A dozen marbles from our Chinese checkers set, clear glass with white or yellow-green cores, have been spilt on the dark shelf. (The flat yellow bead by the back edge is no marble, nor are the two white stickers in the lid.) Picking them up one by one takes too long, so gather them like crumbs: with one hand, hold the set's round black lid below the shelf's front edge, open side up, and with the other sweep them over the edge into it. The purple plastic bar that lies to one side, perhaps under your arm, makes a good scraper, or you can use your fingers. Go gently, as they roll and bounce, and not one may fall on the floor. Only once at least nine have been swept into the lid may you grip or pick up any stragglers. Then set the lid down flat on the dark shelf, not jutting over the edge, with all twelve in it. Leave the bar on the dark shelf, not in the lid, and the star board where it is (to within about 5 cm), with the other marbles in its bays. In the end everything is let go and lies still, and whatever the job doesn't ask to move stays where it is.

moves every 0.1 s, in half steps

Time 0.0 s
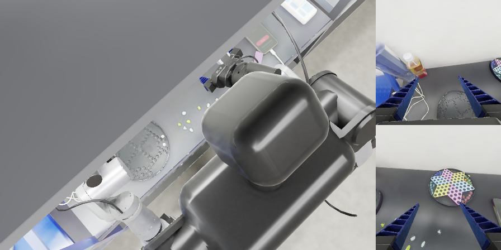C578 R516779361436559549562503578104e606735282 L418748306452558567581500558104e484744221

R513504503489512498500 L506516490494498495494
R523508507479522497500 L511532478490498491494
R523504513479526497493e489512522 L514536475487498491491e477494466
R526506513477526496493e495510536 L515540474485498490494e468490458
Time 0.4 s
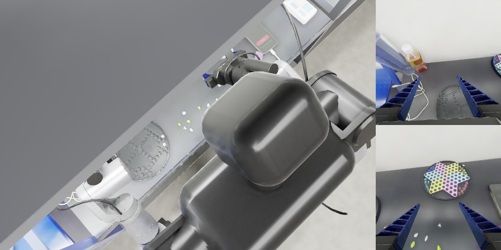C578 R520781362444567549573511568101e604737283 L420753302454563562580499560096e483744218

R525506511477524496492 L517542475485500490491
R525504511477526496495 L517542475487498488493
R525504511477526496494e493510544 L517542472487498488491e476490470
R525504511477526496500e505506558 L517540472485498490494e468486464
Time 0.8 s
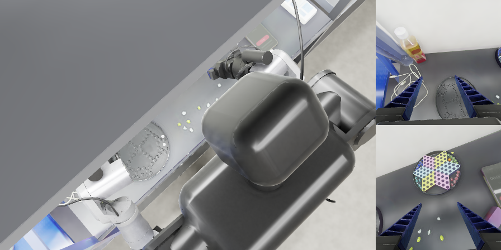C578 R526783364457579545586520547091e600739291 L423762296459574554579498562083e478742213

R526508513478524494494 L515542471484498491491
R525508511477526496500 L517542475487498488493
R528508511476526497495e496502553 L515542474487498488491
R525508511476526497500e506496562 L514540472485498490493e481490483
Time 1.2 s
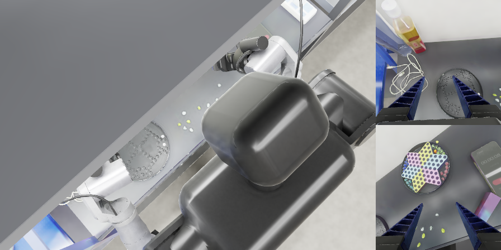C578 R531785365466586538593524528085e598741299 L426769292464581547578498563073e477741211

R531508514477524493494 L517540472485498490491e478488480
R526508513477526496495 L515540471485498490494
R528508514477528496494e500492551 L517542472487498488491
R526510510476526494500e509486559 L517542472487496488493
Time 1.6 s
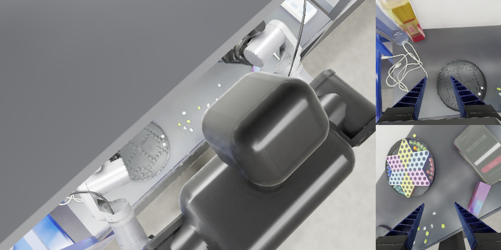C578 R538787367477594525597523502077e597740311 L429778286470588537576498565061e474740209

R529508512477524493495 L517542472485496490491
R528508511477526496500 L517540472485498490494e482490490
R528508511476526497494e505484545 L517540472487498488491e477488487
R529508510474526496500e514480550 L514538472485498490493
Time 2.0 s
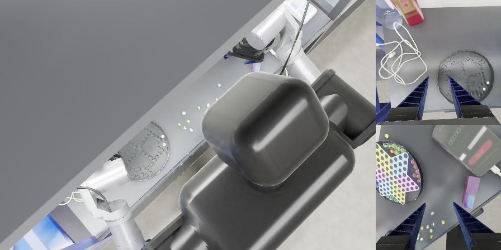C578 R543789368483598511596519480070e596738319 L433786280477593527575499567049e472739207

R520506510488514495500 L510522485490498494500
R513504506489514498500 L508518488494500495494
R516506503484518497500e513482533 L508522485493500493494e484490491
R517504507484516497500e521476537 L510526482491498492500e478488489
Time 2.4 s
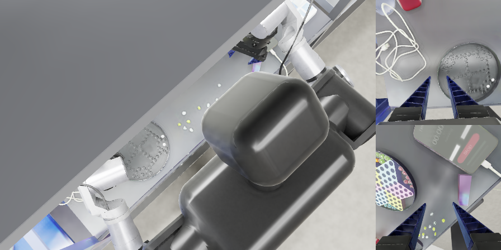C578 R546790369486599503594514468069e598735325 L435790277481596522574499567042e470738207

R513504506493506496500 L504514490494500498500
R507504504494506498493 L505510494497500497494
R507502504493508499493e520480523 L504512493497500497494
R509500505493510499500e527474527 L505514491496500496500e483490493
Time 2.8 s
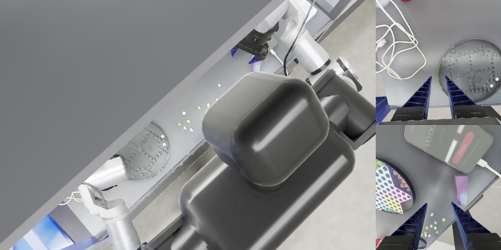C578 R548791370488599498591511461063e600731330 L436793275483597519574499568036e469737206

R514504505494508498500 L507512493496500496500e475486492
R511506499493506499500 L501510493496500499500
R509502502493508499500e517480520 L502510494497500497500
R507500504494508498500e521472527 L502510494497498497500
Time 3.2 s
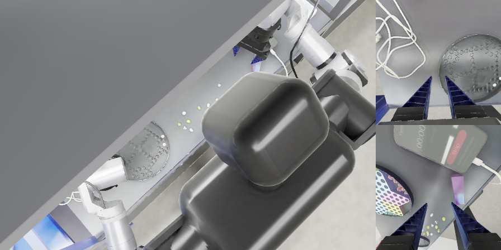C578 R550792370488599494589508456062e603729333 L436795274485598516573500568036e466735205

R507502504 L503506497e486492495
Le486492495
hold
hold
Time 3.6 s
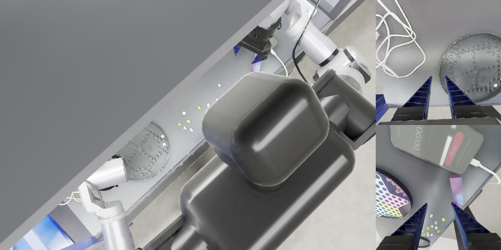C578 R551792371489599493589506454062e605726335 L437796273486598515573500569036e465734204

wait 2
R504502501500496500500
R508502500499494499500 L500502500
R513504498499494499500e522476514 L501504501
R510504498e527472518 Le481488494
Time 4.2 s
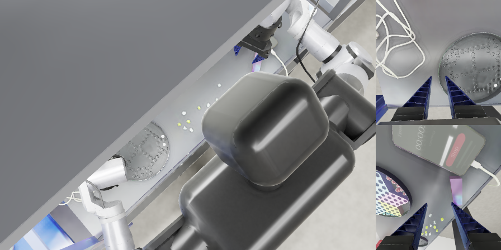C578 R551792371489599492590507458062e606724336 L437796274486598516573500569036e464734204

R515506498500496497500 L500504500e477484493
R514506494497494497500 L499504499
R515506495497494497500 L503504500499502499500
R511504497e518476513
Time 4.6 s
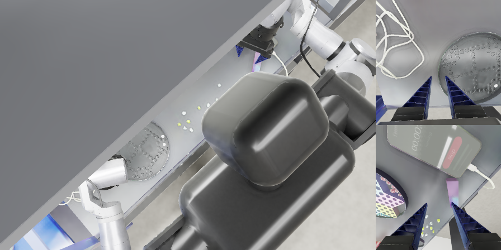C578 R553793370490599491592505461062e608722338 L437797274486598515573500568036e461732203

R511504497499496499500e521472516 L499504499
R517506499500492497500 L500504497e486490495
R515506495499492499500 L501504499e484488494
R511504497
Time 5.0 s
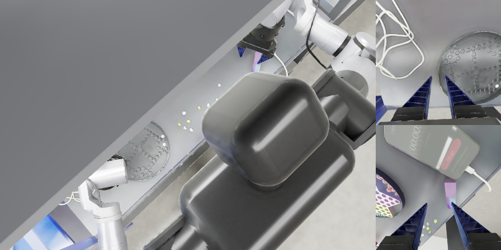C578 R556793370491599490594504465062e611718340 L437797274486598515573500568036e460731203

R511504497499498499500 L500504500
R513504498499496499500e510482509 L500504500
R514506496500494497500e511478512 L500504500
R514506496 Le487490497
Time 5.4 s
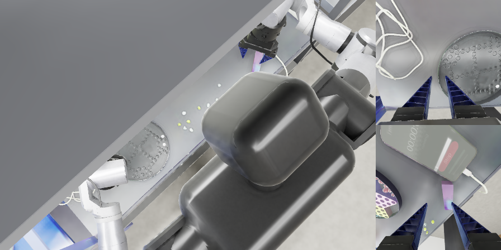C578 R558794370493599490594503467062e612716341 L437798274486598515573500568036e459731203

R511504494499496499500 L500504500e486488495
R511504497499494499500 L499504499
R514506496497494497500 L501506499
R510504498
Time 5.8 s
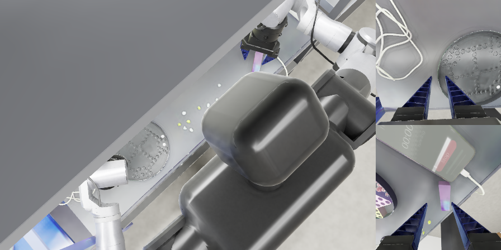C578 R560795369494599488596502471062e613715341 L437798274486598515573500568036e458730202

R508502500499496499500 L499504499
R510504498499492499500e507486507 L499504499
R514504496499492499500e507484507 L500506500
R511502499 L500504500e491492498
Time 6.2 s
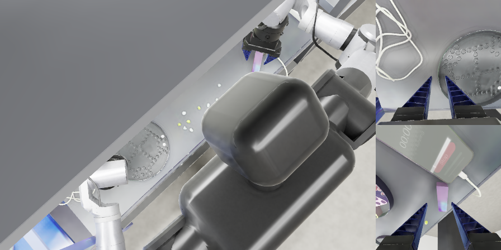C578 R561795369495599487597501475062e614713343 L437799274486598515573500568036e458730202

R508506497 L501504499e490492496
R508510497499496499500 L499504499
R511510497 L500504500
R507506498
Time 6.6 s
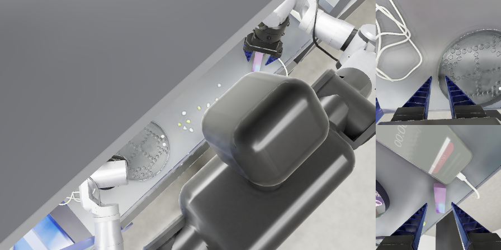C578 R563797369496599486597501477062e614713342 L437800274486598515573500568036e457729202

R504508498500498500500 L500502500
R504512498 L500504500
R503516497 L499506499
R500510497 L500506500
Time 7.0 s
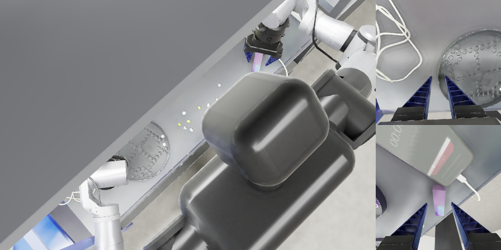C578 R563799369496599486597501478062e614714342 L437800274486598515573500568036e457729202

R500504497 L501506499
L501508499
L500508497
L501510499
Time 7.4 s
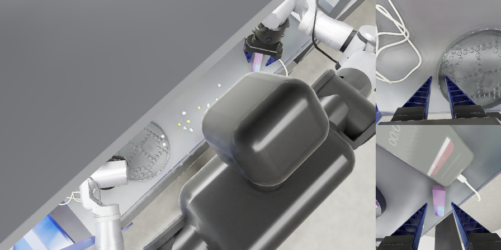C578 R563799369496599486597501478062e614714342 L437801274486598515573500568036e457729202

L501510499
L501510499
L500500500
L500500500
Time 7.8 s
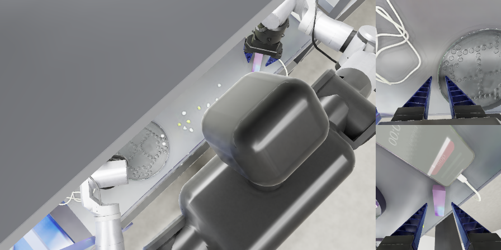C578 R563799369496599486597501478062e613714342 L437802275486598516574500568036e457729202

hold
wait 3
R499502499 L504500496
R497504497501496499500 L507500493501500501500
R498502496501496499460 L507500493501500501464
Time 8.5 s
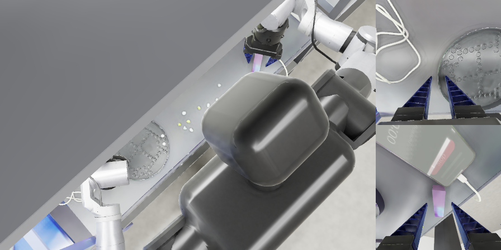C578 R563799368497599487598500479055e613714342 L438802274486598516573500568029e458729202

R497500497500498500460 L501500496500500500464
R499500501500500500460 L498500496500500500478
R501500501500500500471
R500500500500500500475
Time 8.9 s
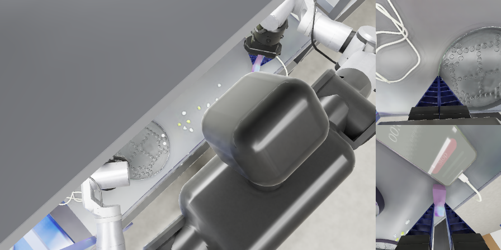C578 R563799368497599487598501480026e614714342 L438802274486598516573499568002e458729201

R500500500500500500475
R500500500500500500475
R499490499501500501490 L499492499
R494482498504500504490 L500482500
R487472494509500508490 L501470501
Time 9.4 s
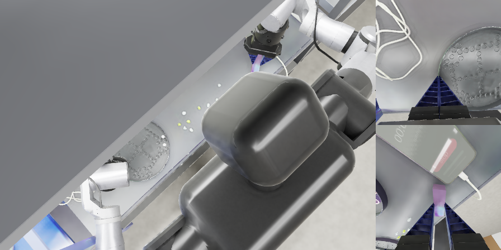C578 R562797368495599489598503479026e615713341 L438800273486598515573500568002e457729201

R480468490510500509490 L503462503
R487480494506500505490 L500474503
R496492499 L499490504
L499496504
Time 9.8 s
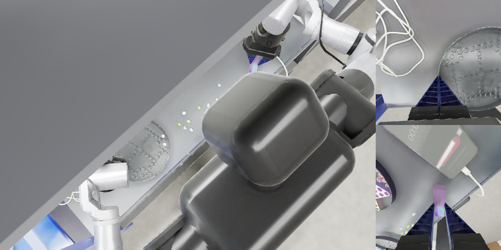C578 R560794367491599493598507479026e618712339 L438796273486598516573500568002e457728199

L499496504
L499496504
L499496504
L500498503
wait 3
R496500499500506500490 L513500477
R491500498500512500490 L527500452
R487502497500512500490 L535502437
R486502495499512501490 L533500439499500499498
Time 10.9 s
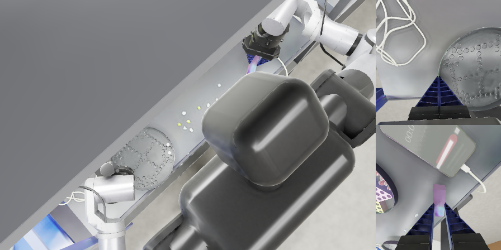C578 R558794366491599493596507471026e617713339 L443796264486598516573499568002e460725191

R484500494499512501490 L533502439
R484498497500514500490 L533502439
R483498498500514500490 L536502438499500499498
R483500498499512501490 L533502439
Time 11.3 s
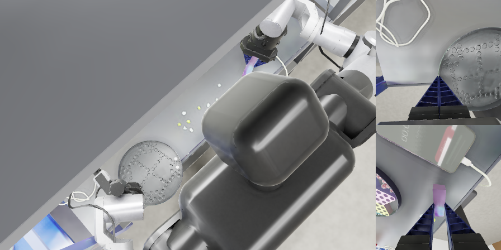C578 R556794365491599493592506461026e616715338 L450796252486598515573499568002e466720179

R483500498499512501490 L533502439
R483500498500514500490 L535500437497500500498
R483498498500514500490 L536500436
R483498495499512501490 L536500438499498499498
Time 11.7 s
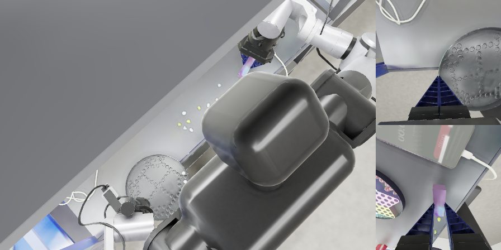C578 R553794365490599493587506452026e615716338 L457796239486598515573500568002e473711169

R484500497499512501490 L536502436
R483500498499514501490 L535502437
R483498498500514500490 L536502436497500497498
R483498498500512500490 L535500437
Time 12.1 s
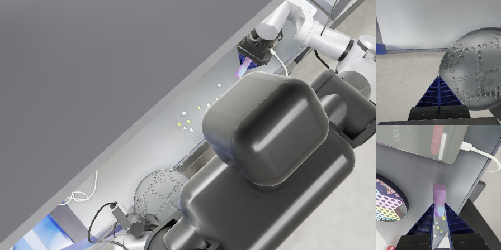C578 R551794364490599494582505444026e614718337 L463796228487598514573500569002e480702161

R481500497499512501490 L533502436
R483500495499514501490 L536506436497500497498e548448476
R484500497500514500490 L531526447493500493498e532484491
R483498498500512500490 L520546459490498494498
